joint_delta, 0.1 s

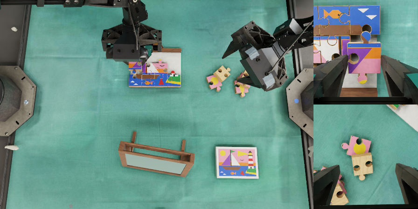R joints -23 -22 51 21 40 -75, 68 -180 117, -6 45 -89, 79 57 24, 65. L joints 27 24 8 -21 70 126, 113 75 44, -38 0 -93, 0 100 0, 37. Camera -133 8 664, 19 1 -98, 1 -100 0

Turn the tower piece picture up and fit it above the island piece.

R462550468537552428500 L498501499499501495489
